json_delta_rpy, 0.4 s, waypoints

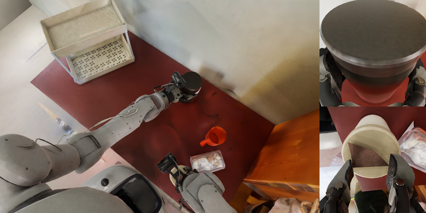R 283 -31 150, -2 17 -99, 100 4 -1, 51. L 591 251 114, 97 -12 -23, -12 -99 0, 96. Camera 232 51 966, 20 24 -95, 76 -65 0

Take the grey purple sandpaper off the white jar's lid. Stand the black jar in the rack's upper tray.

{"right": {"position": {"x": 2.2, "y": -116.2, "z": 6.7}, "rotation": {"roll": 4.1, "pitch": 3.6, "yaw": -24.3}, "grip": 0.33}, "left": {"position": {"x": -19.4, "y": 47.8, "z": 111.5}, "rotation": {"roll": -0.3, "pitch": -1.4, "yaw": 7.5}, "grip": 0.46}}
